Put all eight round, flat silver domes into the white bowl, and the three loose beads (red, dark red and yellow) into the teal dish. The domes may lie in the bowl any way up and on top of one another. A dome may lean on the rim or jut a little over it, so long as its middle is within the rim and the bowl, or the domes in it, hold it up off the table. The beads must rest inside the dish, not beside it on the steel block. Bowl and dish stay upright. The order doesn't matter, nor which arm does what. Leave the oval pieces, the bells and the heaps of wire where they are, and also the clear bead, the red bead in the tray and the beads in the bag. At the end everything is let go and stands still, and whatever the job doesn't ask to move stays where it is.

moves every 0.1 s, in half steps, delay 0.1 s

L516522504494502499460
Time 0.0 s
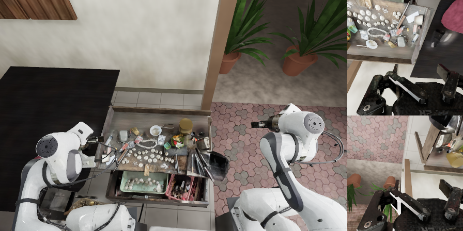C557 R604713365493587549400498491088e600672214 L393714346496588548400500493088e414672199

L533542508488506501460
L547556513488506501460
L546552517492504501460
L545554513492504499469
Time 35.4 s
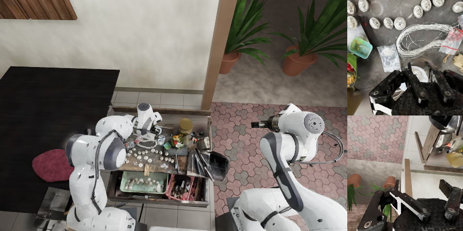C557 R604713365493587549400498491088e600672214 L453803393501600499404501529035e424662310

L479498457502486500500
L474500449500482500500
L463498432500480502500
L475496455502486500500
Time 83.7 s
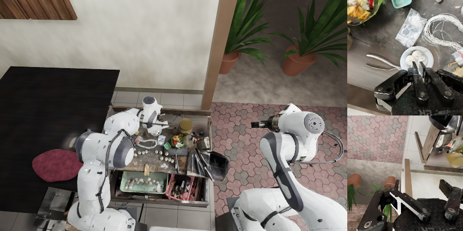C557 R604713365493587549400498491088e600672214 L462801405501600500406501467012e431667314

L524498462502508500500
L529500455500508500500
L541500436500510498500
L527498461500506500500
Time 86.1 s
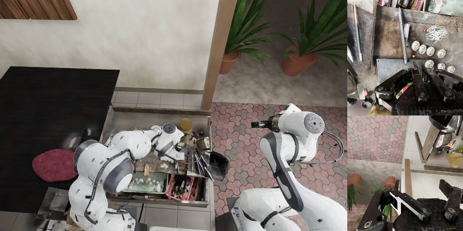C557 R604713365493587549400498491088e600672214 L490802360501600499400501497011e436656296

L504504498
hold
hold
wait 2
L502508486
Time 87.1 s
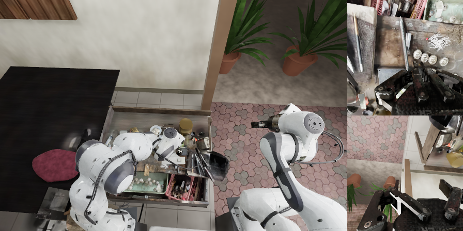C557 R604713365493587549400498491088e600672214 L491805355501600499400501498011e437657296

L498518502
L502520502
L502514502
L502508502
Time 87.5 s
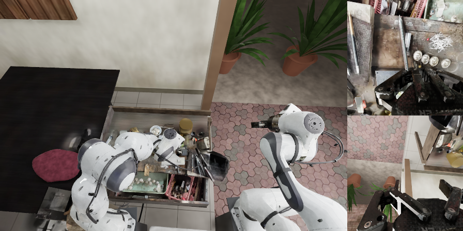C557 R604713365493587549400498491088e600672214 L491808355501600499400501498011e438658297

hold
hold
hold
L502500504
hold
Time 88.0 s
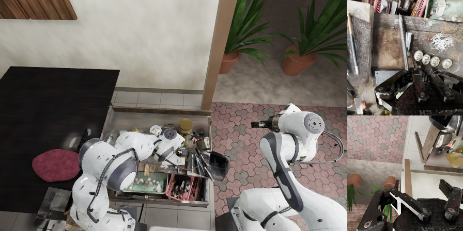C557 R604713365493587549400498491088e600672214 L491809356501600499400501498011e439658298

L502500504
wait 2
L498506500
L498512500
L500512500
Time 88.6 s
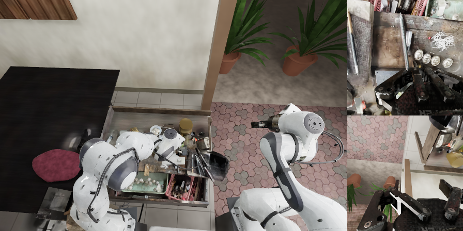C557 R604713365493587549400498491088e600672214 L491809356501600499400501498011e439659299

L502508502
L502504500
hold
L500504500
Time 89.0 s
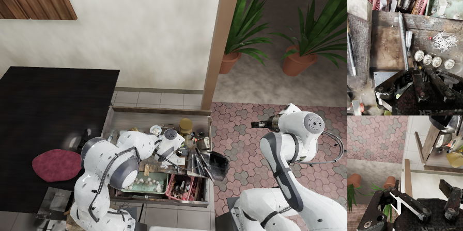C557 R604713365493587549400498491088e600672214 L491811356501600499400501498011e440660300

hold
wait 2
L502500500500502498490
L500500500500502500490
L500500500500500500492
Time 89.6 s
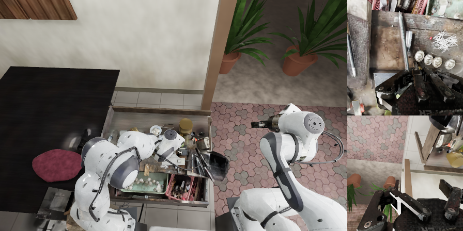C557 R604713365493587549400498491088e600672214 L491811356501600500400501499006e440660300

hold
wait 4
L500496500
L500492500
L500484500
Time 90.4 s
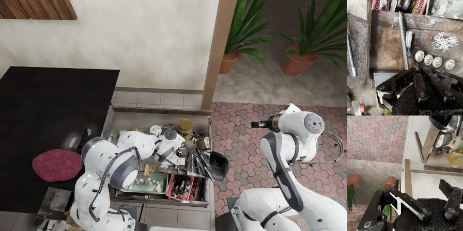C557 R604713365493587549400498491088e600672214 L491811356501600499400501499004e440660300

L500478500
L498466504500516498496
L495460506500532498496
L481460524500536500496
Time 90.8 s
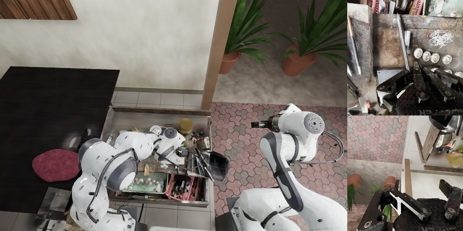C557 R604713365493587549400498491088e600672214 L491806357501600500400501507004e438658298

L473464539500536500496
L470482551498534500496
L475494545498528500496
L484502534498522500496
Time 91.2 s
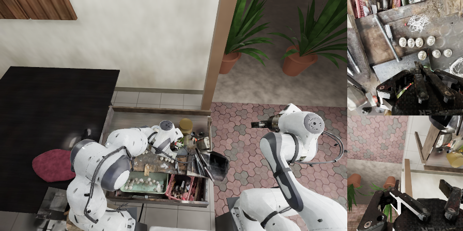C557 R604713365493587549400498491088e600672214 L484800367500600499406501535004e433656298

L494502517500512498496
L492502515500512500496
L492502515500518500496
L490504519500516500496
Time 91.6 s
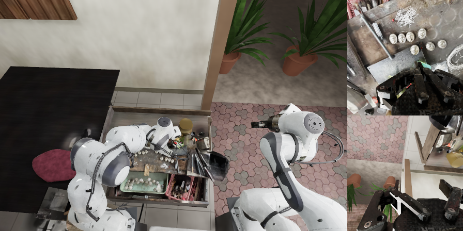C557 R604713365493587549400498491088e600672214 L482801370500600499410501544004e432657300

L492504517500512498496
L497502510500510498496
L499504508500516500496
L497508508500524500496
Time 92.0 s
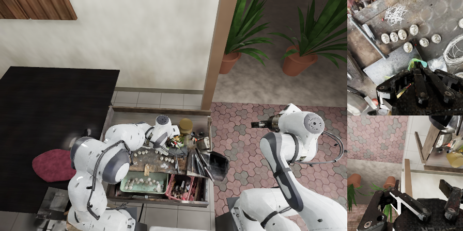C557 R604713365493587549400498491088e600672214 L481801373501600499415501553004e431658302

L497512510500524500496
L497508506500512498514
L502504502500502498507
L504502498500500500506
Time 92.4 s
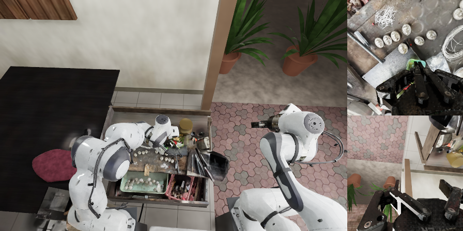C557 R604713365493587549400498491088e600672214 L480803374500600499423501563009e431659304

hold
hold
hold
hold
L496490500500500500489
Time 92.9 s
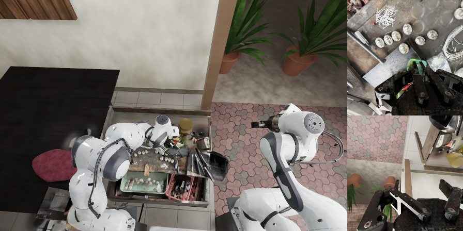C557 R604713365493587549400498491088e600672214 L480803374501600499423501563011e431659304

L492480497500500500489
L479482492500500500491
L470490485
L469500487
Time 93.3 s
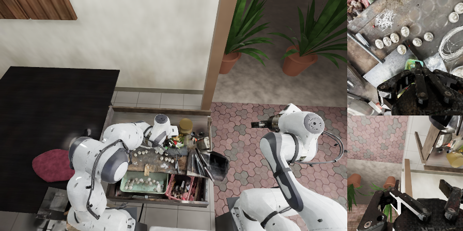C557 R604713365493587549400498491088e600672214 L476801373500600499423501563000e430658302

L479498492
L489502493
L495508493
L494512495
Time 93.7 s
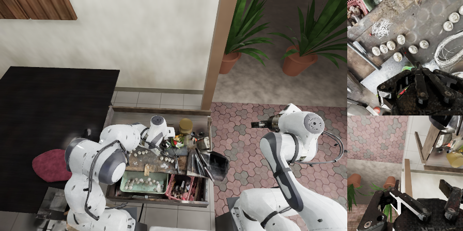C557 R604713365493587549400498491088e600672214 L473801372500600499423501563000e428657300

L492514499
L492514499
L494510499
L498506500
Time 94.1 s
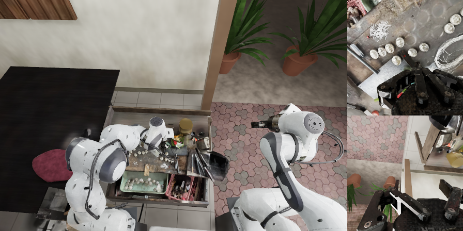C557 R604713365493587549400498491088e600672214 L472804371500600499423501563000e428657302

hold
hold
hold
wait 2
L500504500
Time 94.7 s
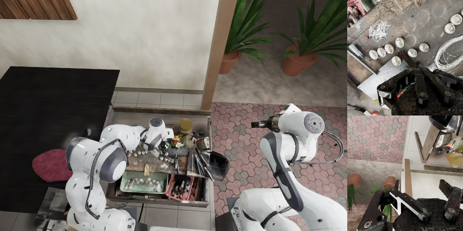C557 R604713365493587549400498491088e600672214 L472804371500600499423501563000e428658302

L500510500
L500516500
L500518500
L502516500
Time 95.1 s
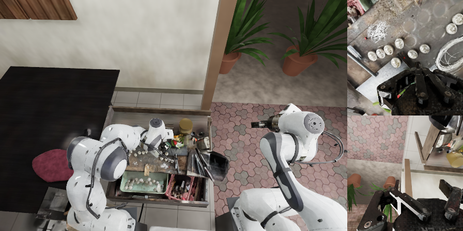C557 R604713365493587549400498491088e600672214 L471807371501600499423501564000e429658303

L502512502
L502512502
L500510502
L502510500
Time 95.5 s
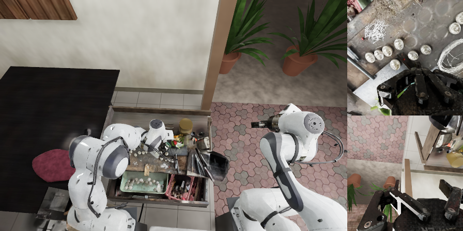C557 R604713365493587549400498491088e600672214 L471810371501600499423501564000e429660305

L502506500
L500504500
L498502498
L495502493
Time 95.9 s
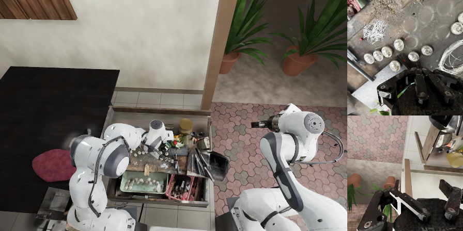C557 R604713365493587549400498491088e600672214 L471811371501600499423501563000e429660306

L495500491
L493498491
L493498491
L495498493
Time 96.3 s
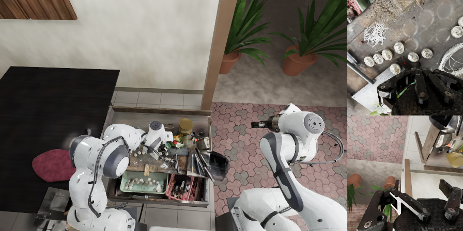C557 R604713365493587549400498491088e600672214 L470811369501600499423501563000e429660306

L495498493
L496498496
L498498498
hold
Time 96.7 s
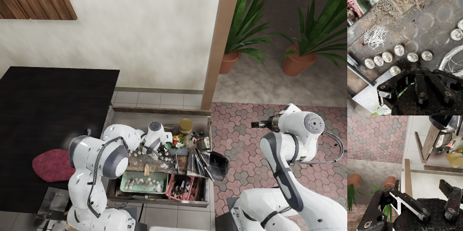C557 R604713365493587549400498491088e600672214 L470811369501600499423501563000e429660305

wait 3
L500486500
L502474502
L502472500500516500514
L500482498500532500511
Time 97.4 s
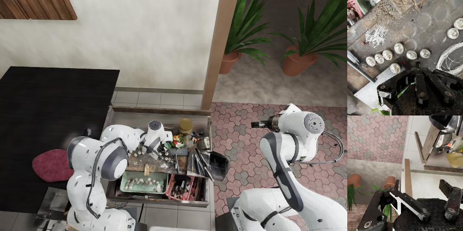C557 R604713365493587549400498491088e600672214 L470808369500600499424501565001e428658303

L498486496500538500508
L498480498500538500500
L509478491498538500500
L518484486498538500500
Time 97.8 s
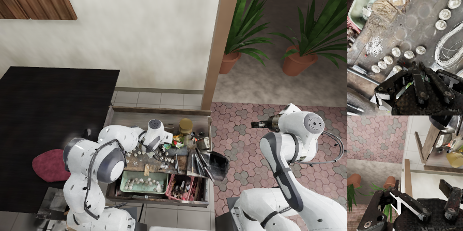C557 R604713365493587549400498491088e600672214 L470803369500600500449500586011e427656301

L515494490498520498500
L511498491500516500500
L509500489500524500500
L516500486500524500500
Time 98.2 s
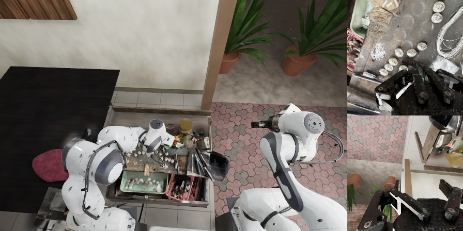C557 R604713365493587549400498491088e600672214 L472803367500600499463501593011e426656300

L509498493500512500500
L504500496500514500500
L509500493500524500500
L511500491500524500500
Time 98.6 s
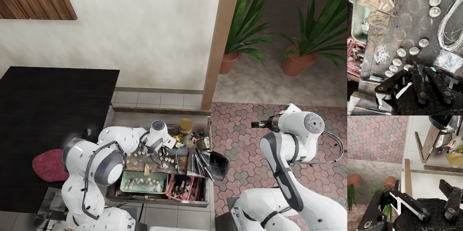C557 R604713365493587549400498491088e600672214 L475803365500600499477501597011e426656299

L509500493500528500500
L507500495500536500500
L504500496498520500500
hold
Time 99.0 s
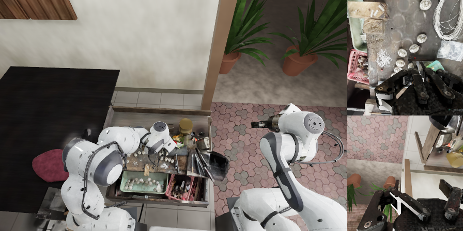C557 R604713365493587549400498491088e600672214 L476802364500600500498500600011e426656299

hold
hold
hold
hold
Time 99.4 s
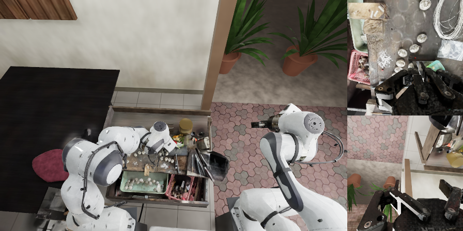C557 R604713365493587549400498491088e600672214 L476802364500600499499501600011e426656299

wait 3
L484508500
L470512501
L472512501
L492510501
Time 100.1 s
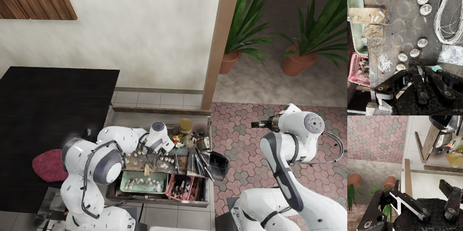C557 R604713365493587549400498491088e600672214 L473804364500600498498502600011e425656300

L504514498
L502518500
L498520504
L500514504
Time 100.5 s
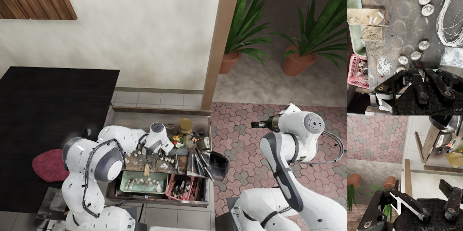C557 R604713365493587549400498491088e600672214 L472807364500600498498502600011e425657302

L502510502
L500504502
hold
L500500502
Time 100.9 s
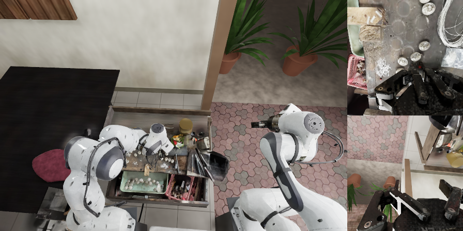C557 R604713365493587549400498491088e600672214 L472809364500600498498502600011e426658303

L502500500
L504500500
hold
hold
hold
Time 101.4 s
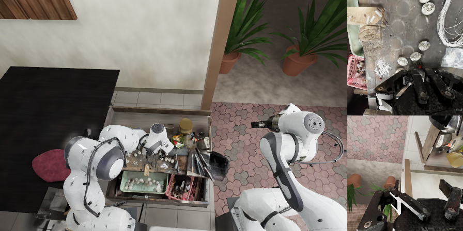C557 R604713365493587549400498491088e600672214 L473809364500600499498501600011e426658303

L502506500
L502510500
L502512500
L502510502
L502506502
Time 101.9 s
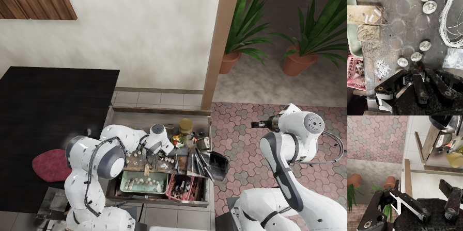C557 R604713365493587549400498491088e600672214 L473810364500600499498501600011e426659305

L502504500
L502504500
hold
hold
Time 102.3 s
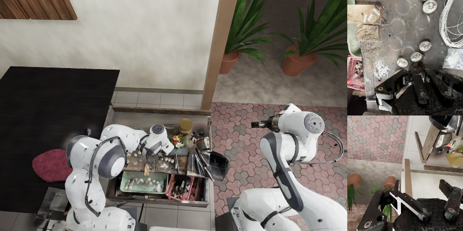C557 R604713365493587549400498491088e600672214 L473811364500600499498501600011e426659305

hold
L502500500500500500489
L502500500500500500489
L500500500500500500492
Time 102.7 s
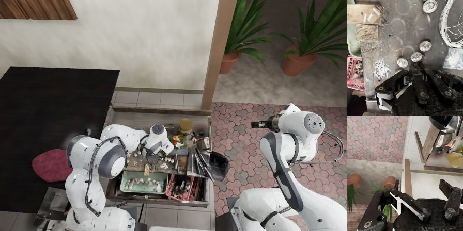C557 R604713365493587549400498491088e600672214 L473811364500600499498501600006e427659305

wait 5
L500496502
L500492502
L500480500
L500470498
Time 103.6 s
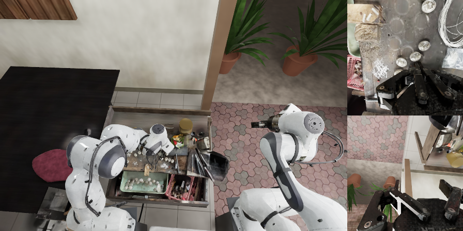C557 R604713365493587549400498491088e600672214 L473810364500600499498501600004e426659305

L507452509500506500497
L512442521500510500497
L514462534498506500497
L515488532498504500497
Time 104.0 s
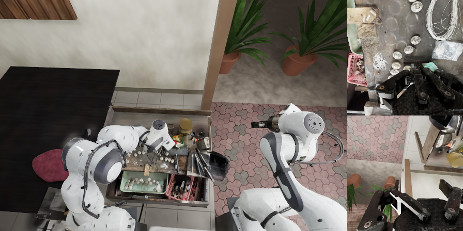C557 R604713365493587549400498491088e600672214 L475801368500600500502500600004e426656301

L515508526498504500497
L512504521
L506496519500504502497
L501498508
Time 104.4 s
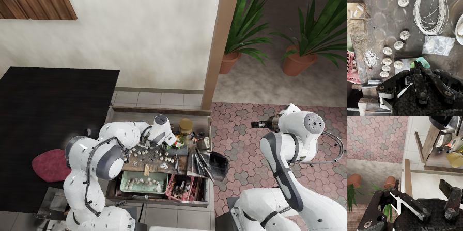C557 R604713365493587549400498491088e600672214 L478801374501600500505500600004e426659304

L502506504
L501508506498504500497
L505508511
L503510510500504502497
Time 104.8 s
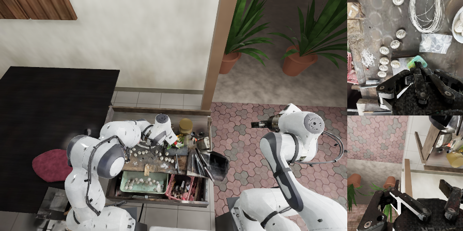C557 R604713365493587549400498491088e600672214 L479802376501600500507500600004e426660306

L501508506
L500504502500502502514
L496504498498502500507
L496502498498500500506
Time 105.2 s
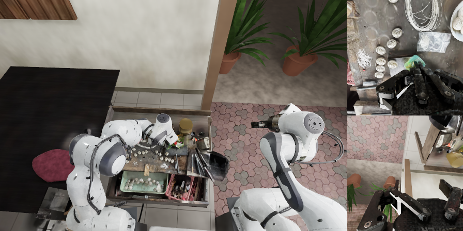C557 R604713365493587549400498491088e600672214 L480803377500600500509500600009e427661308

hold
hold
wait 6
L501490492500504500500
L502480484500506500500
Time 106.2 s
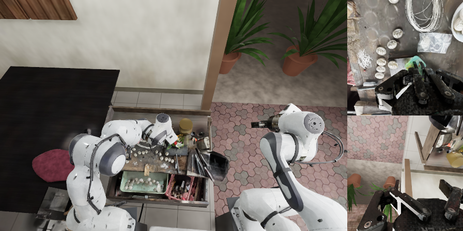C557 R604713365493587549400498491088e600672214 L480803377500600499509501600010e427661307

L505480456500506500500
L509490435
L508498445
L508498451502502500500
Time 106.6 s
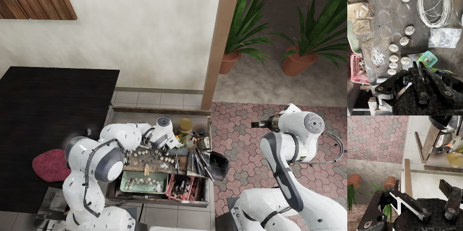C557 R604713365493587549400498491088e600672214 L481800367500600499513501599010e427657301

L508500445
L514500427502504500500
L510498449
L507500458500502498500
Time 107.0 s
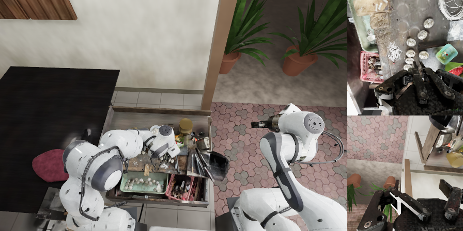C557 R604713365493587549400498491088e600672214 L483800355499600499515501599010e428654295

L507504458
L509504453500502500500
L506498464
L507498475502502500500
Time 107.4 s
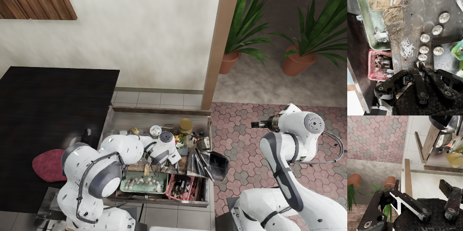C557 R604713365493587549400498491088e600672214 L485801346500600499517501599010e428652291

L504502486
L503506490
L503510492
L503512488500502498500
